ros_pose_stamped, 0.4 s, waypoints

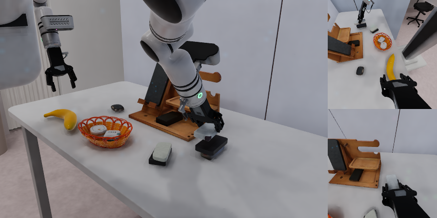R 411 -261 76, 64 8 -76, 13 -99 0, 46. L 272 246 118, -7 -42 -91, -99 17 0, 61. Camera -152 -612 371, 69 63 -35, 67 -74 0
right_pose: {position: {x: 0.4113, y: -0.2610, z: 0.0757}, orientation: {x: -0.937, y: -0.063, z: -0.342, w: 0.021}}
right_gripper: {position: 0.0465}
left_pose: {position: {x: 0.2716, y: 0.2455, z: 0.1180}, orientation: {x: 0.629, y: -0.746, z: 0.139, w: 0.166}}
left_gripper: {position: 0.0611}

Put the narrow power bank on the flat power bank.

right_pose: {position: {x: 0.4108, y: -0.2723, z: 0.0617}, orientation: {x: -0.937, y: -0.064, z: -0.342, w: 0.020}}
right_gripper: {position: 0.0315}
left_pose: {position: {x: 0.2710, y: 0.2463, z: 0.1169}, orientation: {x: 0.631, y: -0.745, z: 0.140, w: 0.165}}
left_gripper: {position: 0.0619}
